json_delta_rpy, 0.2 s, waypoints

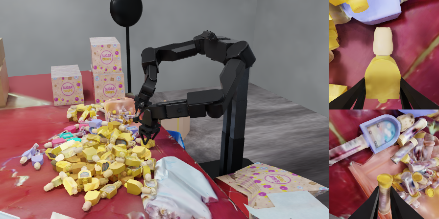R 500 -49 80, 35 -16 -92, 84 -39 39, 16. L 524 221 35, 10 -13 -99, -82 -58 -1, 48. Camera 995 1745 787, -32 -88 -34, -94 35 0

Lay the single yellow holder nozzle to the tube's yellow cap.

{"right": {"position": {"x": -0.1, "y": 0.0, "z": -0.1}, "grip": 0.09}, "left": {"position": {"x": -18.0, "y": 2.3, "z": 20.0}, "rotation": {"roll": -0.5, "pitch": -0.5, "yaw": 7.6}, "grip": 0.37}}
